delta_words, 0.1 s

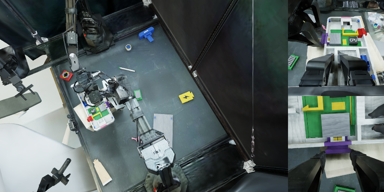R -164 879 242, -35 92 -19, -47 1 89, 33. L -230 874 268, 40 58 -71, -87 0 -49, 7. Camera 1037, 0 95 30, 100 0 0

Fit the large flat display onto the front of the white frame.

R left 14 up 2 near 8 ccw 1 close 33 L right 2 away 1 tipaway 0 close 7
